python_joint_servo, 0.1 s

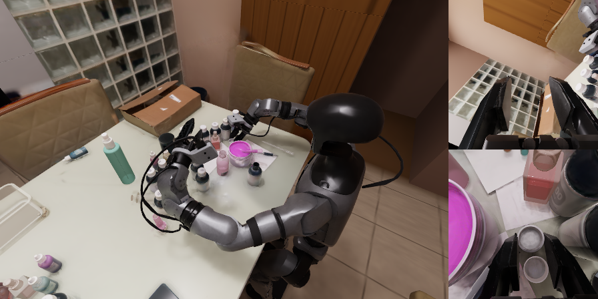R joints -69 -52 41 16 36 50 51, 375 -111 32, 31 55 -78, 86 -50 -1, 27. L joints -75 65 -48 40 -47 -60 -45, 358 113 267, 34 -92 20, -27 -30 -91, 42. Camera 22 442 654, 41 -57 -72, -81 -59 0
right.servo_j([-1.203, -0.916, 0.721, 0.277, 0.630, 0.868, 0.886])
right.gripper.move(0.027)
left.servo_j([-1.316, 1.129, -0.837, 0.702, -0.821, -1.047, -0.793])
left.gripper.move(0.042)

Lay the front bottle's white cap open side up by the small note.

right.servo_j([-1.201, -0.913, 0.720, 0.279, 0.622, 0.870, 0.881])
right.gripper.move(0.000)
